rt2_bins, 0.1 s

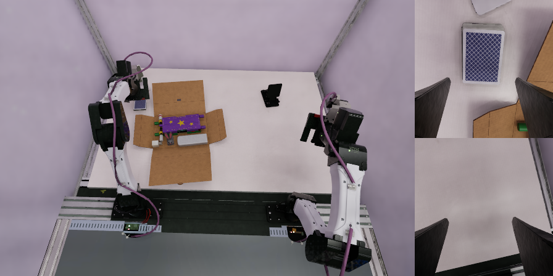R 236 -360 232, 76 -16 -62, -21 -98 0, 83. L 514 388 70, 57 9 -81, 16 -99 0, 86. Camera -187 29 930, 49 1 -87, 3 -100 0

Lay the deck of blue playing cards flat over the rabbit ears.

0 128 128 128 128 128 128 9 129 130 127 128 127 128 0
